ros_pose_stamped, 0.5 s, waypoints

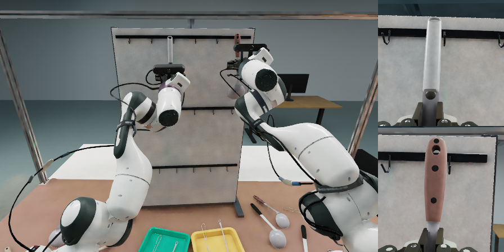R 624 -212 957, 100 6 7, 6 -100 1, 13. L 607 98 927, 93 6 36, 6 -100 1, 19. Camera -394 -2 1057, 92 1 -38, 2 -100 0
right_pose: {position: {x: 0.6242, y: -0.2117, z: 0.9574}, orientation: {x: -0.681, y: -0.025, z: -0.731, w: 0.018}}
right_gripper: {position: 0.0134}
left_pose: {position: {x: 0.6066, y: 0.0981, z: 0.9270}, orientation: {x: -0.566, y: -0.022, z: -0.824, w: 0.022}}
left_gripper: {position: 0.0187}

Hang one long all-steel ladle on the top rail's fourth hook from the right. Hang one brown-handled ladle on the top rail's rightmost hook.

right_pose: {position: {x: 0.6325, y: -0.2258, z: 0.9531}, orientation: {x: -0.681, y: -0.022, z: -0.732, w: 0.018}}
right_gripper: {position: 0.0001}
left_pose: {position: {x: 0.6064, y: 0.0975, z: 0.9270}, orientation: {x: -0.568, y: -0.017, z: -0.822, w: 0.020}}
left_gripper: {position: 0.0002}
